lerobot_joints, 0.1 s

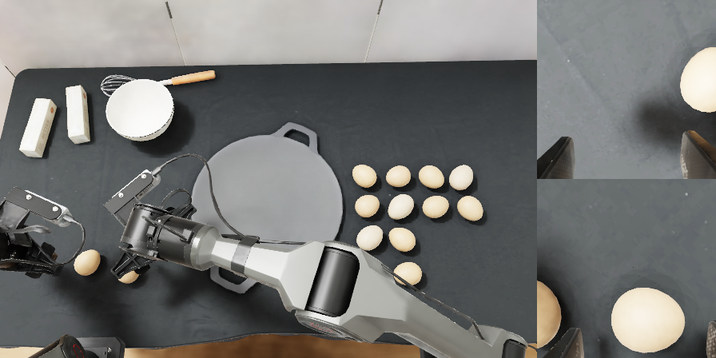R joints 70 144 -124 -10 61 30, 214 204 59, 18 19 -97, 69 -72 -1, 63. L joints 31 77 -30 -7 39 61, 189 401 97, 16 2 -99, -40 -91 -8, 56. Camera -2 -8 866, 38 2 -92, -1 -100 -2
{"right_j1.pos": 70.3, "right_j2.pos": 143.8, "right_j3.pos": -123.8, "right_j4.pos": -9.6, "right_j5.pos": 61.3, "right_j6.pos": 29.7, "right_grip.pos": 63, "left_j1.pos": 31.1, "left_j2.pos": 77.4, "left_j3.pos": -30.0, "left_j4.pos": -7.3, "left_j5.pos": 38.7, "left_j6.pos": 60.6, "left_grip.pos": 56}

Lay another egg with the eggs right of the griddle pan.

{"right_j1.pos": 69.4, "right_j2.pos": 147.0, "right_j3.pos": -122.8, "right_j4.pos": -10.1, "right_j5.pos": 57.7, "right_j6.pos": 30.5, "right_grip.pos": 63, "left_j1.pos": 31.1, "left_j2.pos": 77.4, "left_j3.pos": -30.0, "left_j4.pos": -7.3, "left_j5.pos": 38.7, "left_j6.pos": 60.6, "left_grip.pos": 57}
